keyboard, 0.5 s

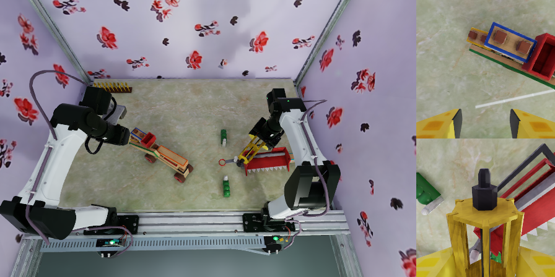R 215 750 405, -18 98 6, 76 18 -63, 43. L -302 683 377, 6 95 29, 98 -1 -19, 40. Camera 912, 2 88 48, 100 -2 0

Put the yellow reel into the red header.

R> d24 f13 s21 k6 e20 j1 x43 L> x1
